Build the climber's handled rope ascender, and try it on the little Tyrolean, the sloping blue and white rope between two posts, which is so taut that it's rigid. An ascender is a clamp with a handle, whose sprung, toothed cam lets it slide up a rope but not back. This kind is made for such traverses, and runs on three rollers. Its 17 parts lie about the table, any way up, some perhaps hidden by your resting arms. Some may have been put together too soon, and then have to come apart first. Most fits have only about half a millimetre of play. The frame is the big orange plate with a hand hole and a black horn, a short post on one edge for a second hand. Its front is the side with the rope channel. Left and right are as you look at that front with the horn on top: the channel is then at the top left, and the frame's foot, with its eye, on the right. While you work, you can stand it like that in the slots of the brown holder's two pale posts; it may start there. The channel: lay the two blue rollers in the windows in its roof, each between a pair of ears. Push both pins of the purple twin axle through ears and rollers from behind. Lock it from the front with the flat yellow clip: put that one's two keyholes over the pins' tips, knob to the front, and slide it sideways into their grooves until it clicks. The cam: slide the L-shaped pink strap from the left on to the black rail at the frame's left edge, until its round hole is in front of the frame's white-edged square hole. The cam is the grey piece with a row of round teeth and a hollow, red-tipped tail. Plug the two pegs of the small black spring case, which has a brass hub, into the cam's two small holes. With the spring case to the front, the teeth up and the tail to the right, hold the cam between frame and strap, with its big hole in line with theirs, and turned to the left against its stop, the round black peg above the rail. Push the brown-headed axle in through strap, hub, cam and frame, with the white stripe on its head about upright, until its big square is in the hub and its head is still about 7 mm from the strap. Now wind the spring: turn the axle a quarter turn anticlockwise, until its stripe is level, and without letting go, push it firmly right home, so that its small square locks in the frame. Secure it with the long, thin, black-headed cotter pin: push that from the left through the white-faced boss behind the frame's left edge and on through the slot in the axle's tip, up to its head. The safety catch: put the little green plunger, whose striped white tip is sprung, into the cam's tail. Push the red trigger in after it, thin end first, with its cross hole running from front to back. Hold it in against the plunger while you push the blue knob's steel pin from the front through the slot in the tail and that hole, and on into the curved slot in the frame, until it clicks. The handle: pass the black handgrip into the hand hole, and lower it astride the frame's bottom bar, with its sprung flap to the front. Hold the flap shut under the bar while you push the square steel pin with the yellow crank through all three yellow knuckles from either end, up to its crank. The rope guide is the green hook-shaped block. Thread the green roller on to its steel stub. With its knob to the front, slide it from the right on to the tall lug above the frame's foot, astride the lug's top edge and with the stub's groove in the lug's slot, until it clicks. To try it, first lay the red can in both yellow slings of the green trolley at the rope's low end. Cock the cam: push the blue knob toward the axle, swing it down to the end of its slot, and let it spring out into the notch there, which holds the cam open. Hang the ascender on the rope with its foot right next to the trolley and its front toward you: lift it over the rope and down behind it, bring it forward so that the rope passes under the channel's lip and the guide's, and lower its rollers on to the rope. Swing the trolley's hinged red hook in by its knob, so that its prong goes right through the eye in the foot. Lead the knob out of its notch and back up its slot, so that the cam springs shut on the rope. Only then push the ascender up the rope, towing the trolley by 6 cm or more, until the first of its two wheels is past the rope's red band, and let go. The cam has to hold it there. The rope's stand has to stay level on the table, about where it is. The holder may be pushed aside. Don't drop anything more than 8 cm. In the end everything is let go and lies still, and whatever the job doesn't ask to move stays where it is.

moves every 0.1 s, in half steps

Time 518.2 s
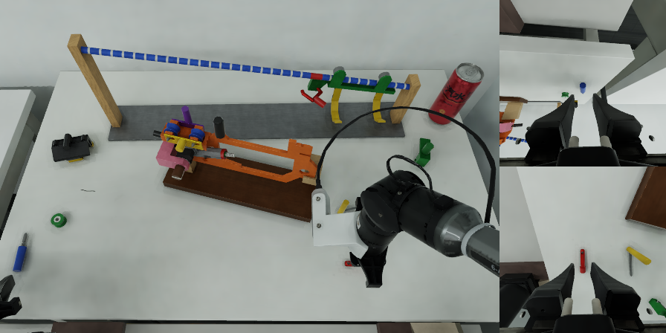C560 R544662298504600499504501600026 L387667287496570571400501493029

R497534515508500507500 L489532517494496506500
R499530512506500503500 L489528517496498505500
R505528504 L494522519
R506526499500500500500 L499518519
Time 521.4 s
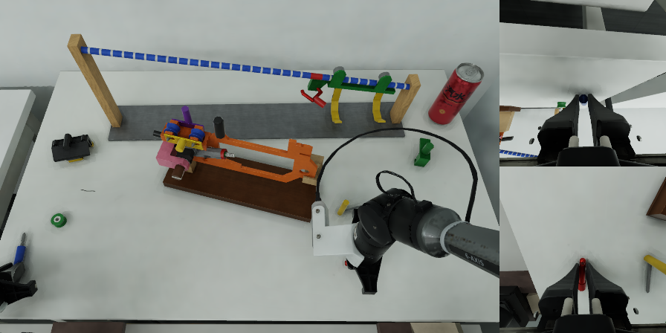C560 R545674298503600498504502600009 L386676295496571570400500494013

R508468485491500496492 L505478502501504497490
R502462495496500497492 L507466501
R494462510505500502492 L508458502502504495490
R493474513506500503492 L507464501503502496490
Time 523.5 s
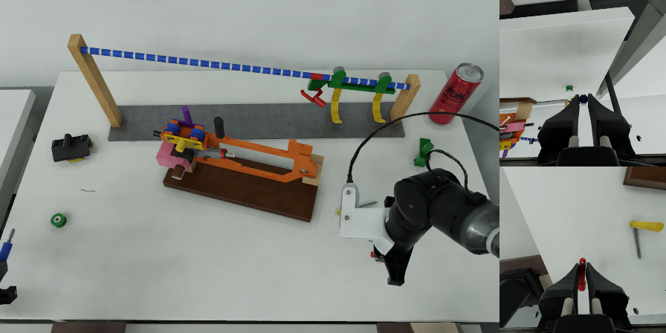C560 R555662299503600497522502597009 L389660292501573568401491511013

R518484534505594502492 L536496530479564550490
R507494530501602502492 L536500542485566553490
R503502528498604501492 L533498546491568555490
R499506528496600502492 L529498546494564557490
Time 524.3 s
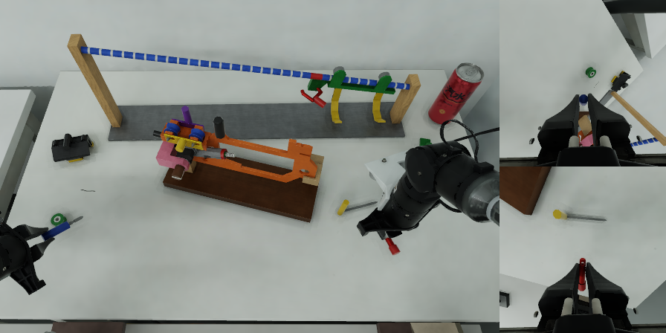C560 R557661309500600497596501529009 L404659305509582557458451577013

R498512530501580502492 L483488532504564584490
R497514533504574503492 L467484531506562588490
R497514538505570502492 L454478533507560591490
R498524539508562502492 L448472534507558594490
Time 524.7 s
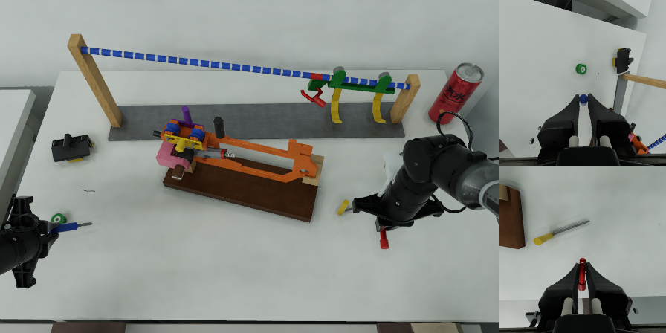C560 R557662313499600497600500494009 L405658309501583555505445583013

R498532539511558503492 L444466536509558595490
R500538525507540501492 L441458538510552592490
R500542509502524499492 L438452542513548588490
R502540499500510500492 L435444544515542585490
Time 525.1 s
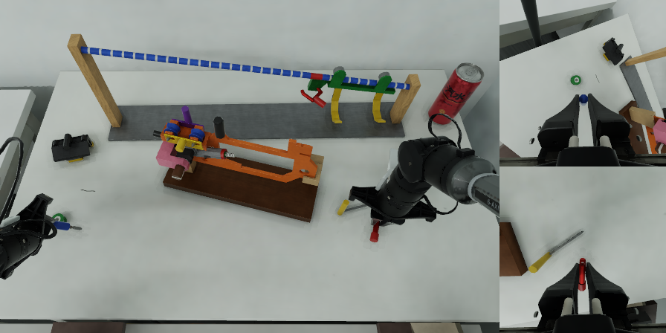C560 R557668317499600500595501469009 L402656312488581557556458571013

R499536498 L434436546517538584490
R498530496498502501492 L432424552522538588490
R500526491496502500492 L431412557525538593490
R500520491 L436400563525544602490
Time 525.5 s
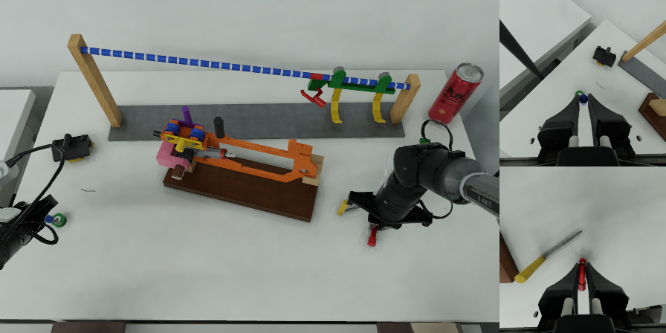C560 R557672316499600498595500468009 L397651316476573564583482553013

R501514493 L442390565527548606490
R500508496 L449382566527548610490
R501506497 L456374566528550612490
R501506497 L466390556528536583490
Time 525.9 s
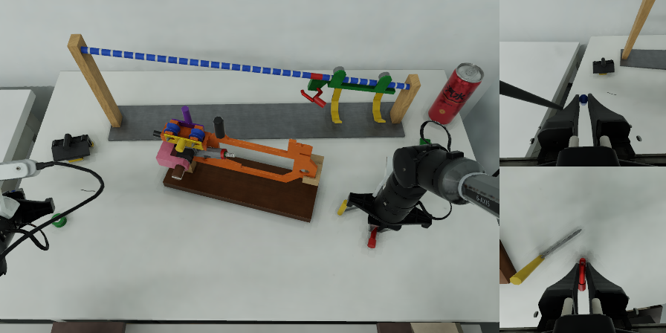C560 R557672316499600497595500468009 L393643322465559573594523526013

R501506497 L479408545528520553490
R501506497 L484422538530510532490
L484426533530504523490
L485426535532504522490
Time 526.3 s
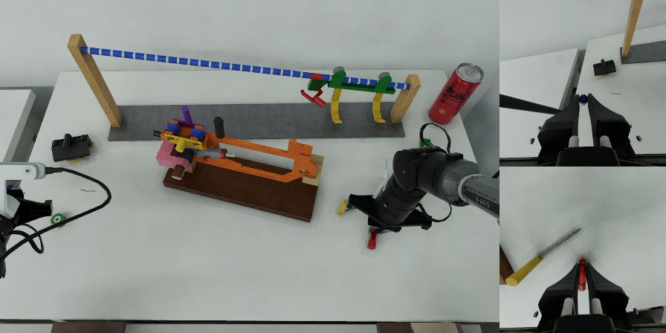C560 R557673316499600497595500468009 L392641323464557574593532520013

L484428533531502520490
L485432531530502518490
L487442527526502515490
L491454521522500511490
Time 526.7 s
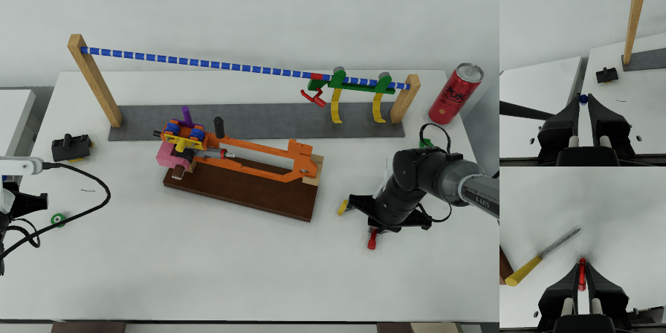C560 R557673316499600497595500468009 L391636325463549579591536521013

L492464515517500507490
L494474510512500505490
L497484506508498502490
L498490505505500502490
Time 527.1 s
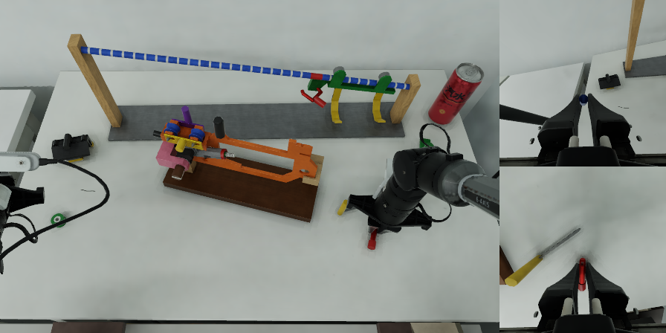C560 R557673316499600497595500468009 L391633327461544581590537523013

L499496503
hold
hold
hold
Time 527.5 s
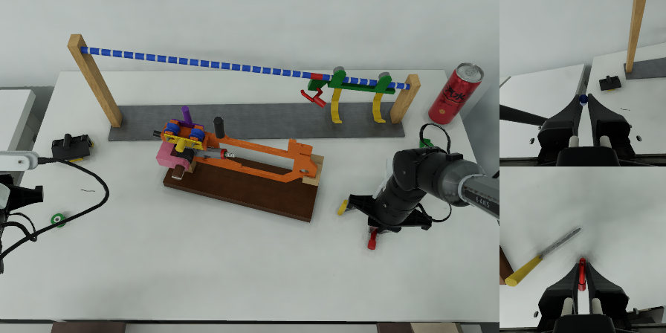C560 R557673316499600497595500468009 L390632327461543582590537524013

hold
L506480511500514530490
L509456522501530558490
L523442531501542583490
L536438533502546589490
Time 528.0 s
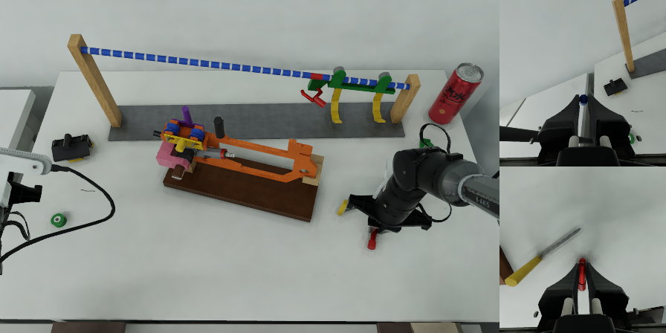C560 R557673316499600497595500468009 L392626330463533587581557513013

L548442531503548591490
L561448529504548588490
L577458525506550588490
L588468521507552587490
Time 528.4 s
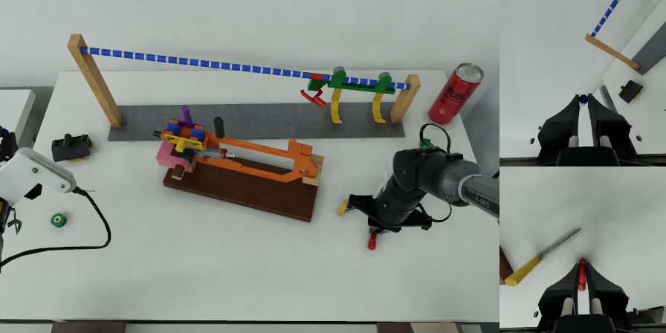C560 R557673316499600497595500468009 L403616335479512597538593496013

L602480514507556582490
L613492508508558579490
L625512497507562573490
L633528486506564571490
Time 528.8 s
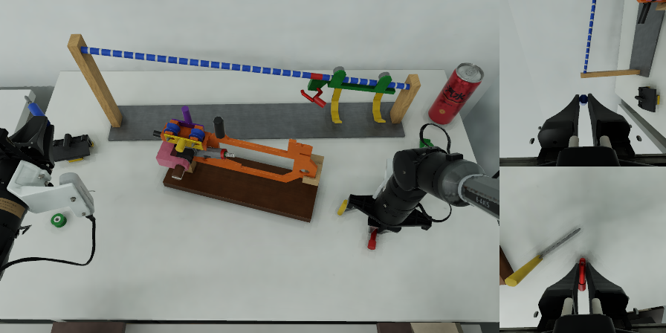C560 R557673316499600497595500468009 L422614336512504599489599497013

L634552472501564561490
L633572461497564554490
L618582453491558539490
L604586449487554527490
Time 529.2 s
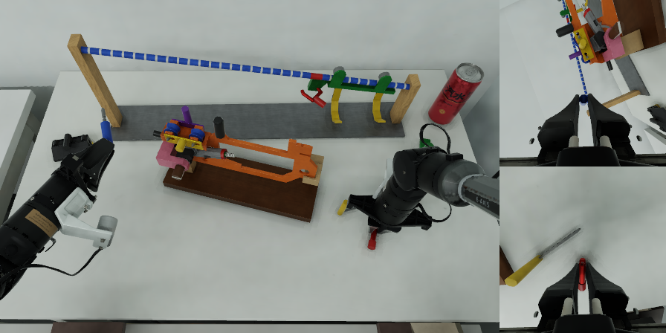C560 R557673316499600497595500468009 L445623329547513587459591508013

L585576451484544517490
L571568451485538510490
L562558454486532507490
L557554454487530505490
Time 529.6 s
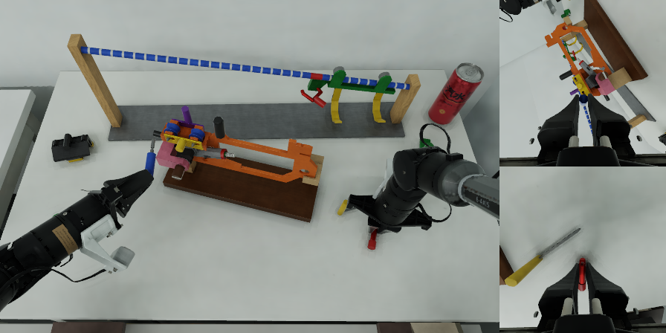C560 R557673316499600497595500468009 L458633319567523571454587516013

L554552456487528505490
L553554459486528507490
L550550483488522507490
L549546508491514505490
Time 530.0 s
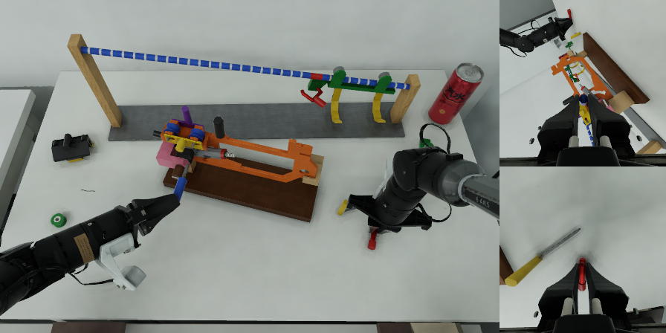C560 R557673316499600497595500468009 L468639312578529555453586522013

L536542522492506502490
L522540529492496502490
L508530523492492502490
L498520517494490501490
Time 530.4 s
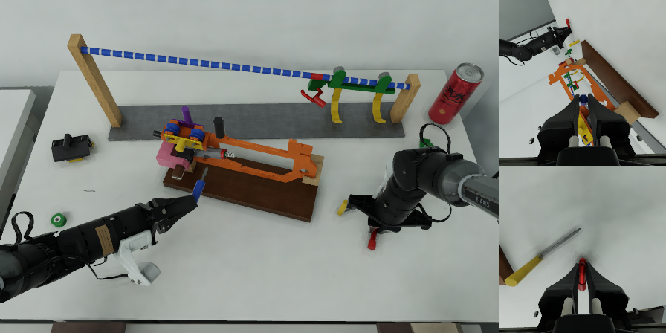C560 R557673316499600497595500468009 L473644314581531551453585523013

L493512513493490499490
L492510511493490499490
L492510511493490499490
L491510509493490499490
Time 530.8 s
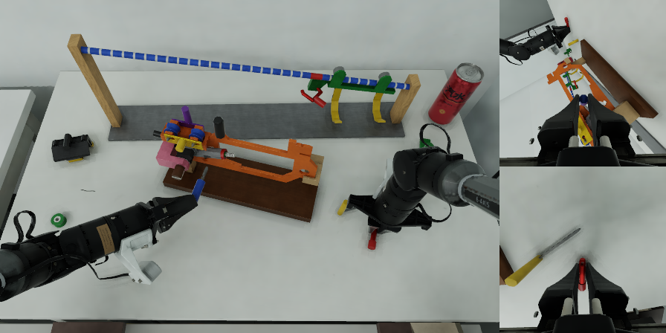C560 R557673316499600497595500468009 L473644315580532552452585522013

L493508508495492498490
L496506505497496499490
L498504501
hold
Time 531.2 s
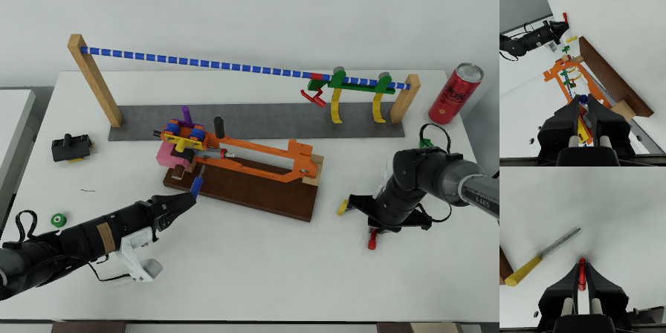C560 R557673316499600497595500468009 L472645316578532553452586519013

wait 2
R500500500500500500514
R500500500500500500512
R500500500500500500508
hold
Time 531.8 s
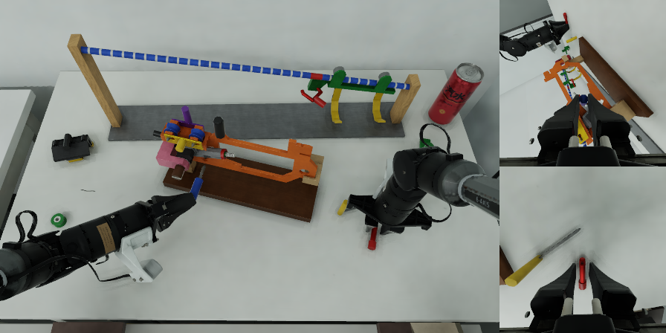C560 R557673316499600497595500468020 L472645316578532553452586519013

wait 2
R502478487492500498500
R507456474485500497500
R502432487490500498500
R498418508500500500500
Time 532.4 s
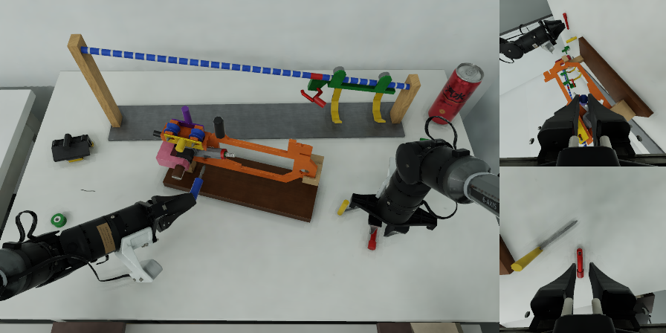C560 R557668314499600492595498468020 L472645316578532553452586519013

R469414539522496511510
R442412558539494522510
R407404560552488534506
R384394559561484542500
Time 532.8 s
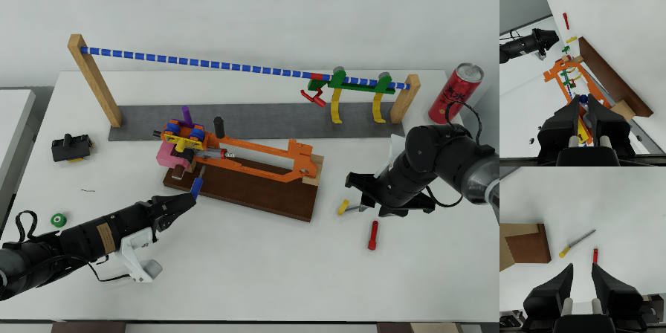C560 R549655320488599510594514470029 L472645316578532553452586519013

R376378552568482548500
R377368545571484548500
R385358531571486548500
R395350524572490550500
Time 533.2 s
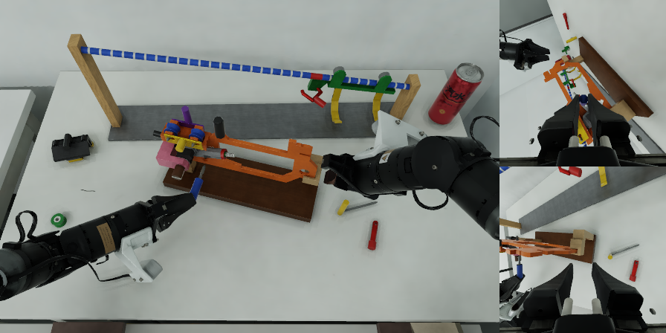C560 R531636324462584539588545489029 L472645316578532553452586519013

R411338515573496552500
R426330510573500552500
R446336506567508550500
R463344504562512549500
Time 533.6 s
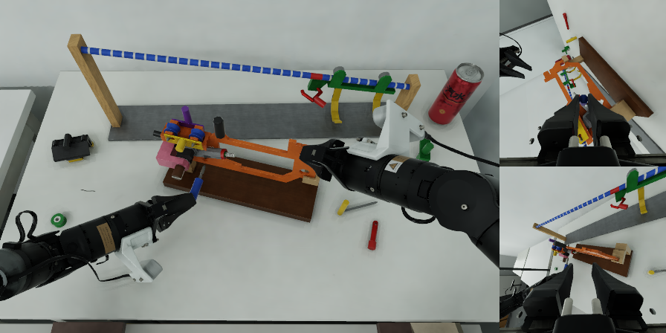C560 R519615322443554562574567509029 L472645316578532553452586519013

R483368502555518543500
R497386504547522538500
R511420508536528530500
R522444511531530524500
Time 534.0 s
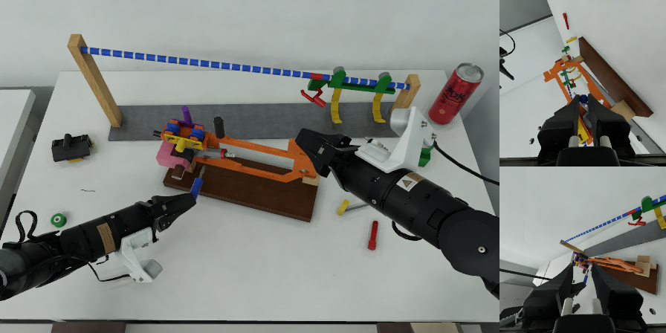C560 R517603320441530575561577518029 L472645316578532553452586519013

R528480515521532514500
R532504517515532503500
R538536521509534491500
R543556520503536480500
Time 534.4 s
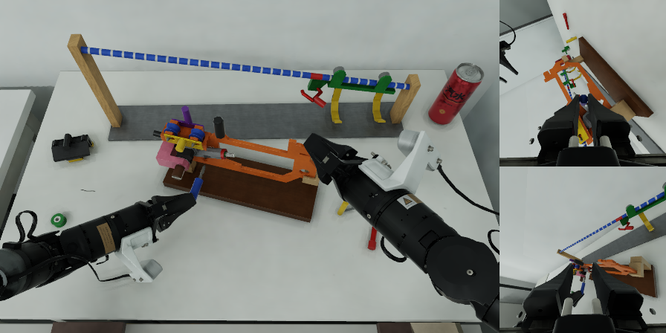C560 R521609321452526584562578511029 L472645316578532553452586519013

R547584516500534466500
R549604512496534454500
R557616501492530443500
R562620492493526436500
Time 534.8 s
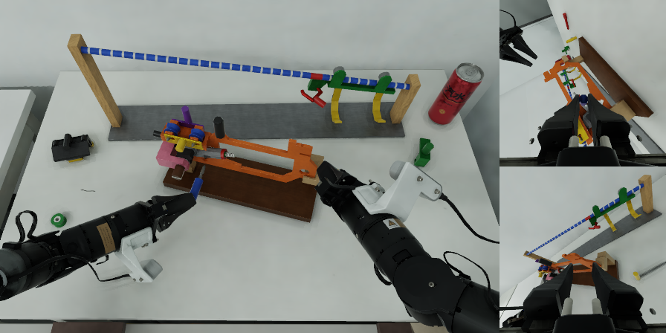C560 R529629320475542587578562493029 L472645316578532553452586519013

R572614482493522427500
R577608475494518424500
R576598469492512425500
R572594464489508429500
